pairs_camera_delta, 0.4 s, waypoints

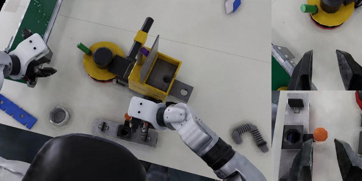R -6 70 697, -68 4 74, 23 -94 26, 27. L -226 -67 679, 48 -7 88, 56 79 -24, 32. Camera 761, 0 -28 -96

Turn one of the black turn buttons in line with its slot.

R: position x=+48 y=+49 z=-32 rotation rx=-5.0 ry=+17.4 rz=-7.3 grip=+11 | L: position x=-1 y=+0 z=+0 rotation rx=-0.1 ry=-0.2 rz=+0.1 grip=-1
